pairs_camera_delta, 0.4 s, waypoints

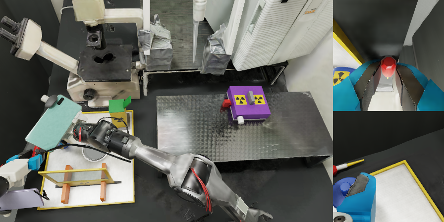R -395 74 810, -74 2 67, 42 -76 49, 31. L -485 157 854, -9 -16 98, -100 2 -8, 21. Camera 856, 6 -51 -86

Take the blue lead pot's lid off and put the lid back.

R: position x=+0 y=-2 z=-2 rotation rx=+0.2 ry=-0.6 rz=+0.5 grip=+1 | L: position x=+0 y=+0 z=+0 rotation rx=-0.6 ry=+0.5 rz=+0.2 grip=-7
